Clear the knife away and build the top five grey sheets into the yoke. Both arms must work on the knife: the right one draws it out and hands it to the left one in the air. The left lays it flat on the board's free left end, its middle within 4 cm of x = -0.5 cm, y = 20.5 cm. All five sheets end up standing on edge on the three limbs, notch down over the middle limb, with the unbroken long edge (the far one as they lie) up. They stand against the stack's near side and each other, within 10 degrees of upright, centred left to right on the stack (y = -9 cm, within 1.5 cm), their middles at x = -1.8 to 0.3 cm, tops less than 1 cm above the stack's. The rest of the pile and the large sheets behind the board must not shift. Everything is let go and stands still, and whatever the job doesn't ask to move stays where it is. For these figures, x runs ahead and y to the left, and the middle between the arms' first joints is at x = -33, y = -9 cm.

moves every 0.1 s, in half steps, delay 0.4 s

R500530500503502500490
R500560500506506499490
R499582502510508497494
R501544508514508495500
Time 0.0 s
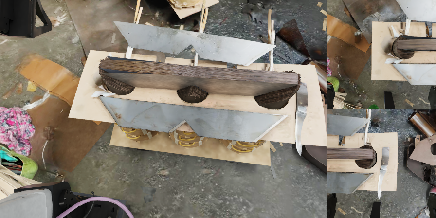C567 R569567301504588547600500491090 L432568320506590544599499489090

R506534519520508493490
R509538524523510492490
R507566518521510496494
R504542518518508496500
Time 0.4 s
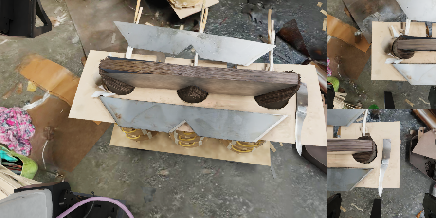C567 R568579298503590544599501490080 L432568320506590544599499489090

R508536523521510496490
R507538528522510494490
R506560519522512494494
R506540519518510496500
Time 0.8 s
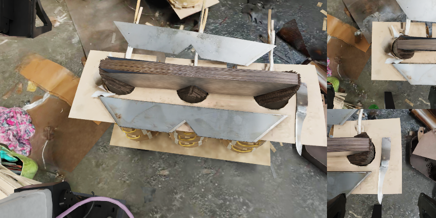C567 R568590297506588547599500487071 L432568320506590544599499489090

R508536523521510496489
R511536528525510494490
R506554522522510494495
R506540519518510496500
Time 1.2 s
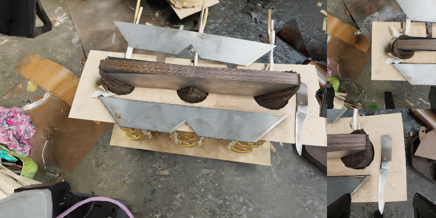C567 R568600298508586550599500484061 L432568320506590544599499489090

R508522526521510496489
R511514528522510494489
R508520523519508494494
R507520518515506496500
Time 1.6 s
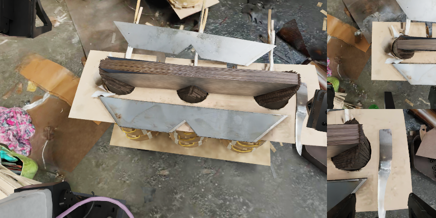C567 R567613297511585552598500481051 L432568320506590544599499489090

R507512520515506496500
R507508520512506497500
R505506516511506498500
R505508514511506498500
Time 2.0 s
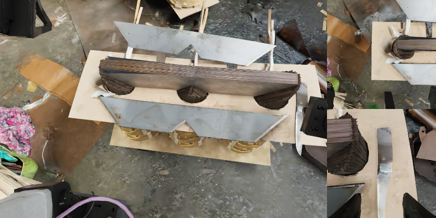C567 R567618298513582556598499478041 L432568320506590544599499489090

R504510511510506497500
R504512511508504499500
R504504511508504499500
R504496511508504499500
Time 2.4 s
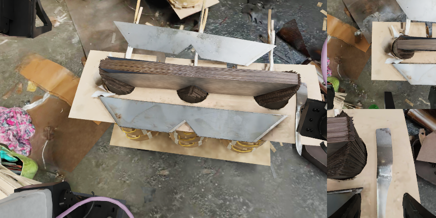C567 R568621299515580558597499476041 L432568320506590544599499489090

R504492511508504499500
R504492511506504499500
R504494508506502499500
R502494507
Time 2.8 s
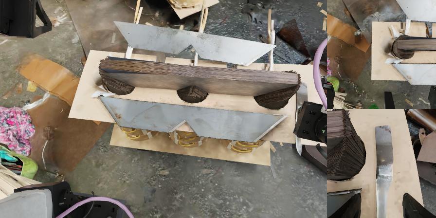C567 R568624299516580559597499476041 L432568320506590544599499489090

R502494507
R502494507
R502494507
R502494507
R502496507
R502498504
hold
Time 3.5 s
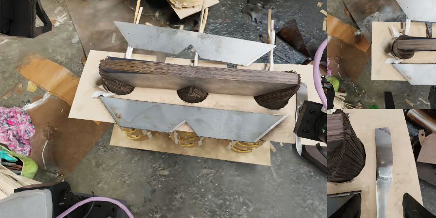C567 R568624299516579559597499475041 L432568320506590544599499489090

hold
hold
hold
R500520497
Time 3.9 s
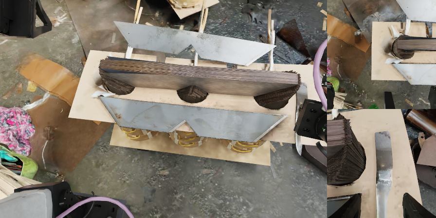C567 R568623300516578561597499475041 L432568320506590544599499489090

R499540494
R500552493
R502546497
R505528506
R505508514510500497500
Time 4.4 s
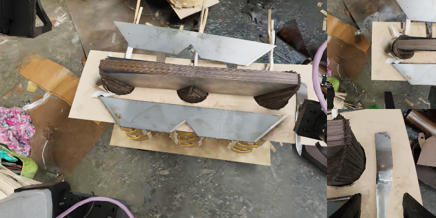C567 R568624300516578561597499475041 L432568320506590544599499489090

R503506512507500498500
R503506510507500498500
R504514505
R503516502
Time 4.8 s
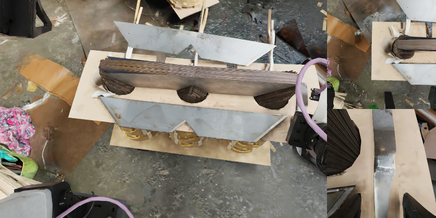C567 R567633297516580559597499475041 L432568320506590544599499489090

R503514502
R502512504
R502508504
R502506504
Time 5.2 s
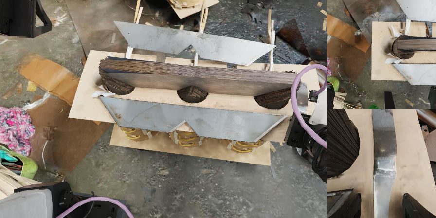C567 R568635298516578560597499475041 L432568320506590544599499489090

R503504500
R501506498
R501506496
R501506496
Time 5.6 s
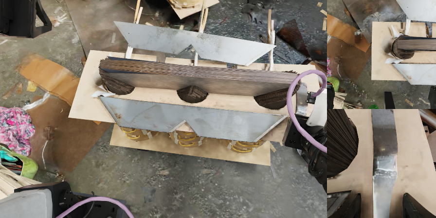C567 R568637298517577562597499475041 L432568320506590544599499489090

R501506496
R501506496
R501506496
R501506496
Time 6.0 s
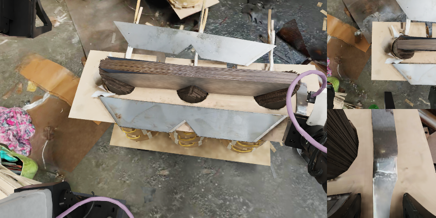C567 R568637299517577562597499475041 L432568320506590544599499489090

R501506496
R499506494
R499506494
R499504494
R499504494497498500460
R499504494496498502460
R499504494494498501477
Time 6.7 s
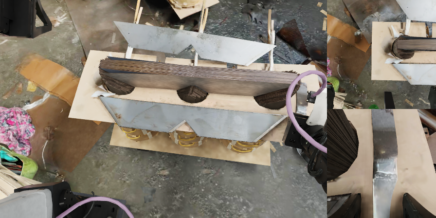C567 R568637299517576562597499475041 L432568320506590544599499489090

R499504494496498499477
R499504494496498499477
R499504494
R496504495
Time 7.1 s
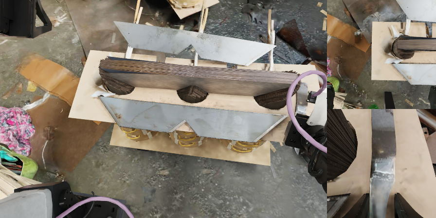C567 R568637299517576562597500474024 L432568320506590544599499489090

R496504495
R496504495
R498504496
R498504496
R498504496
R498504496
R498504496
R498504496
R497474490
R498444486
R498420483
R502404491
R502402491
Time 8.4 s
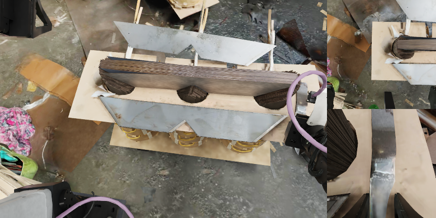C567 R568637299517576562597499475024 L432568320506590544599499489090

R500408487
R494408485499498502490
R488406486500494503490
R488422489503492502490
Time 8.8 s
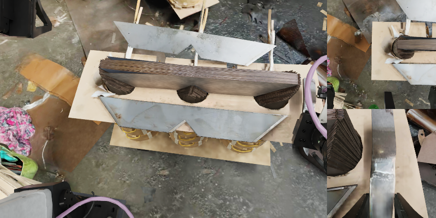C567 R568628297517577561597498475024 L432568320506590544599499489090

R476426492503478502490 L518508496502516497500
R465432494503464502490 L534518491504530495500
R446434502506452502490 L550526487506544492494
R433436510510446503490 L559520484510552490494
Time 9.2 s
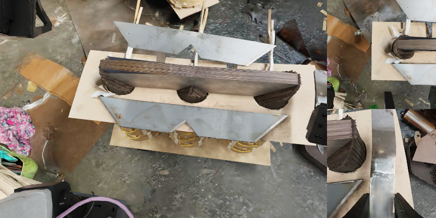C567 R568614294517579560597498476024 L432568320506590544599499489090

R430452513510442503490 L564514485514556488494
R432460517512440504490 L565512486516558489500
R436466519513440502490 L568514486514558488495
R435468524513438502490 L568514486514558488500
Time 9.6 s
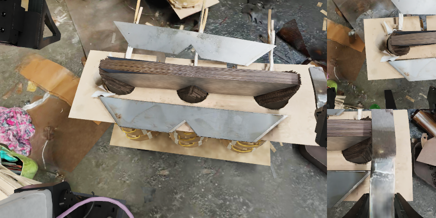C567 R563606292507581559600498491024 L435573319513590541597496477086

R431466526515438504490 L568514486515558486495
R427466528516438505490 L568514483515558486500
R425466527516438505490 L568514483515558486495
R424468525516438505490 L569512481515558486500
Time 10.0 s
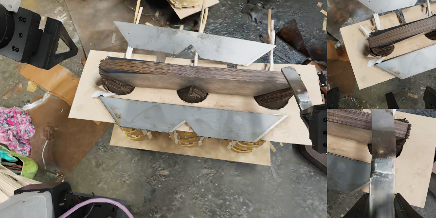C567 R555604292490582557598500518024 L444577317528588539588493453080

R425468527516438505490 L567514480515558486495
R425468524515440506490 L567514480514558485500
R425468524515440506490 L566516479512558484495
R424468521516440509490 L566518479512558484500
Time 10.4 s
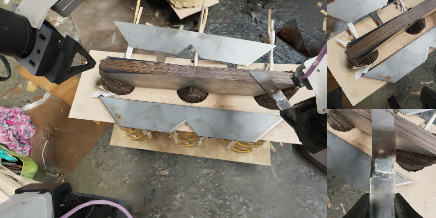C567 R546604294473582551589502545024 L453582315542585533573491432074

R424470521514440511490 L566524479509558484495
R424470518513440510490 L566524479509558484500
R422470517513440510490 L566522479509558482495
R424470515512440511490 L565520476509558482500
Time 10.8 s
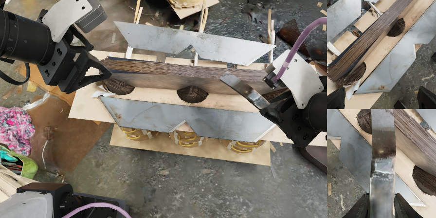C567 R536604296459582541573502569024 L461585313553581525552492415068

R429472512510444513490 L561518475508554483494
R436476509509450512490 L554514475506548485500
R444476505509458512490 L545512476506540485500
R456474502506470512490 L533506480502528487500
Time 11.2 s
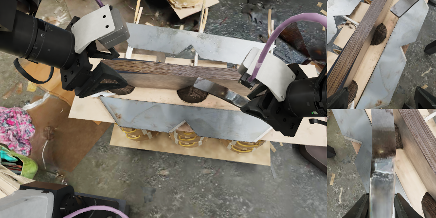C567 R527604298448581528550502587024 L470590311562578511527493404062

R462474501506476512490 L527504480501524488500
R464476501505478514490 L526504482498522489500
R463476502503478512490 L527504480498522489500
R463478502503478512490 L527504480498522489500
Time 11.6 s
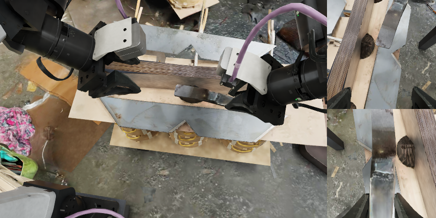C567 R519604300443581516529502596024 L477593309566575500505496400057

R462478504503480512490 L526502482498522489500
R462478501503480512490 L526502482498520489500
R467478500502484514490 L522500484497516490500
R473476500502488514490 L516494485497512490500
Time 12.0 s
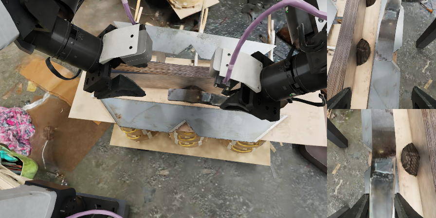C567 R517603300442580510519501598024 L480594308567574495496498400057

R478476499500494513490 L512492487496508492500
R480476500500496513490 L510490487496506492500
R480478500500496513490 L510490487496504492500
R480478500502496511490 L511490488495504494500
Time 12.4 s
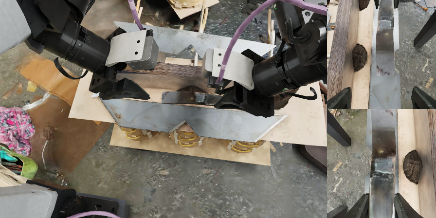C567 R514604300441580506511501599024 L482596307567573491488499401057

R480478500502496511490 L511490488495504494500
R480478500500496513490 L510490487493504492500
R482478501500498513490 L508490489495502494500
R482478501502498511490 L510490490496502492500
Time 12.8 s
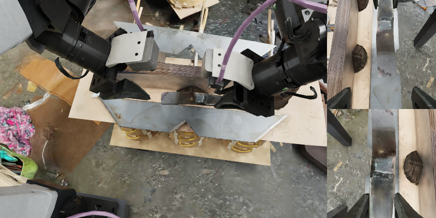C567 R514603300440580506511501599024 L482596307568573491487500401057

R482478501502498511490 L510490490496502492500
R482478501500498513490 L508490489493502492500
R482478501502498511490 L510490487493502492500
R482478501502498511490 L510490487493502492500
R482478501502498511490 L508490489493502492500
R482478501502498511490 L510490487493502492500
R482478501502498511490 L510490487493502492500
R483480502502498511490 L508490489493502492500
R487484500501498508490 L510490487493502492500
R493490500501500506490 L510490487493502492500
R496494499 L508490489493502492500
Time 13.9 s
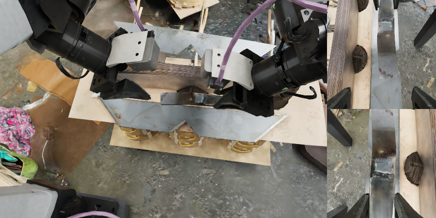C567 R514603300440580505510501600024 L483596307568573491486500401057

R497496500 L508490489493502492500
R497496500 L510490487493502492500
R497496500 L508490489493502492500
R497496500 L508490489493502492500
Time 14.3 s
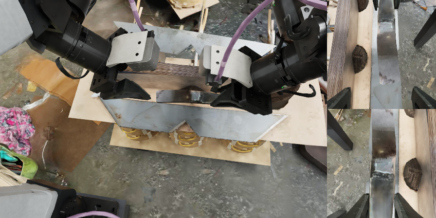C567 R512601300437578505509500600024 L483596307568573491486500401057

R497496500 L524508485494500491500
R497496500 L533520482494498491500
R497496500 L540530480493496490500
L531514486496494489500
L528504493498494489500
L525498494498494489500
L526500489498496489500
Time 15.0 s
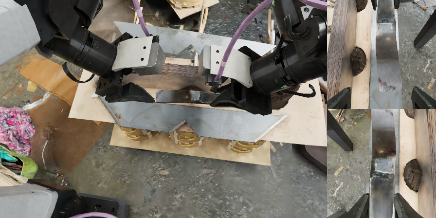C567 R512601300437577505509501600024 L485599306568573489486499401057

L524502485497496490500
L522500487497496490500
L521498488497496490500
L518498489497496490500
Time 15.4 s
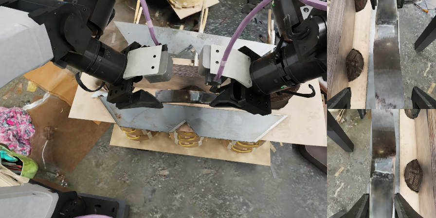C567 R511601300436577505509501600024 L488603306569572491488499401057

L517498488496498492500
L514494488498498493500
L511490488498500493500
L507490488498500493500
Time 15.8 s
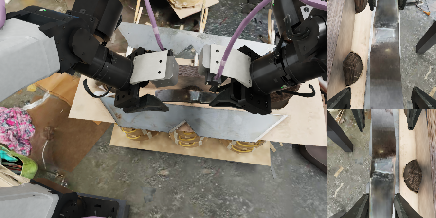C567 R511601300436577505509501600024 L490606305570571492490498400057

L504490488498500493500
L505490486496500495500
L505488486496502495500
L504488488496502495500
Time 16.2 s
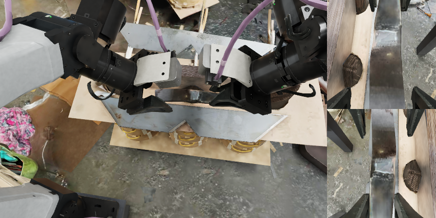C567 R511601300436577506509500600024 L492607305571570493491499400057

L505488486496502495500
L505488486496502495500
L505488486496502495500
L505488486496502495500
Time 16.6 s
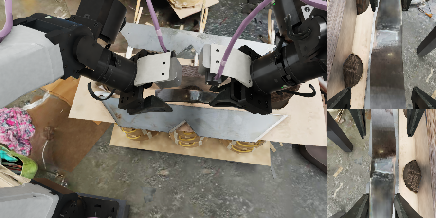C567 R511601300436577506509500600024 L492607305571570493492499400057

L505488486496502495500
L504488488496502495500
L501490488
L500496490
L500498493
L499500494
L499500494
L499500494
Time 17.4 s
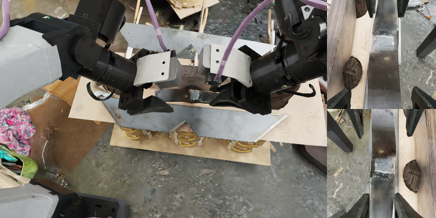C567 R511601300436577506509500600024 L492606305572569493491499400057

L499500494
L499500494
L499500494
L498500496
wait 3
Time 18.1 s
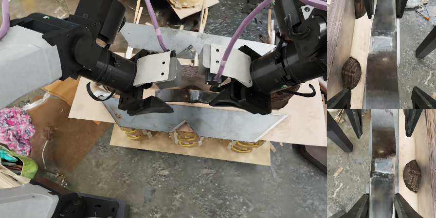C567 R511601300436577506509500600024 L492605304572568492491498400057

L498500499500500500460
L500500500500500500460
L500500500500500500463
L500500500500500500473
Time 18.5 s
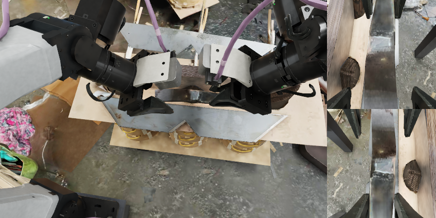C567 R511601300436577506509500600024 L492605304573568492491498400057

L500500500500500500473
L500500500500500500473
hold
hold
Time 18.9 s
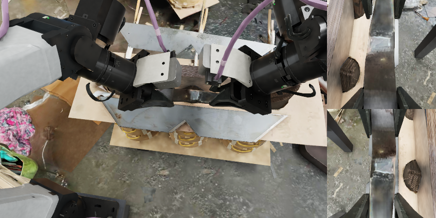C567 R511601300436577506509500600024 L492605304573568492491498400028

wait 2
R501502498499500502522
R501502498500500500522
R501502498500500500519
hold
R503502500
R503502500
R520490497497502498500
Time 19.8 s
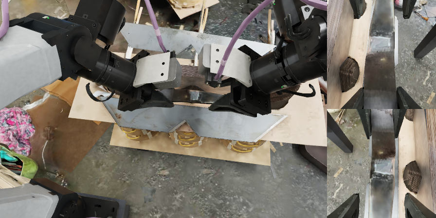C567 R511600300436576506509500600044 L492605304572568491491497400028

R535478494498504496500
R546466492496504495500 L474496505
R552456491499504494500 L446492509
R546458489499502494500 L429492512500486500490
R542468484498500493500 L429492512500474500490
R532478484495500494500 L438492506501464498490
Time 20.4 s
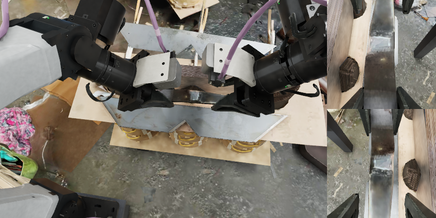C567 R512600300436577506509500600045 L492605304572568491491497400028

R524484488495500494500 L439500505500458500490
R516490489495500494500 L437504511497452500490
R512494491496500495500 L436506522498450503490
R512498494 L432508527499448504490
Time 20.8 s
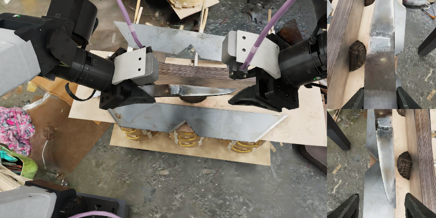C567 R519594300437577509512498599045 L483605306572569498499497400028

R512498497 L431510529498446506490
R511496498 L430510527498446506490
R510496497 L428508529498446506490
R510498497 L426508529498444506490
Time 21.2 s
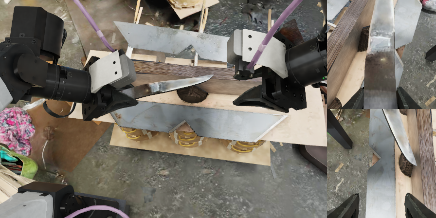C567 R521592299437577508512499599045 L473605305572568513521496402028

R510496497 L426508529498444506490
R510496497 L424508528500444507490
R510498497 L424508528501444506490
R510498497 L424510528501444506490
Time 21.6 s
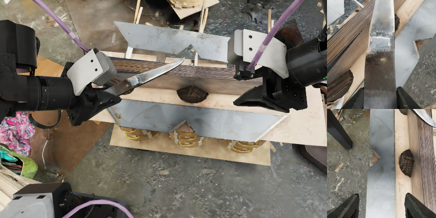C567 R521592299437577508511499599045 L461606308564570532549495413028

R510498497 L426510529500444507490
R510498497 L428510529500442507490
R510498497 L428510529501442508490
R510498500 L431512529501440508490
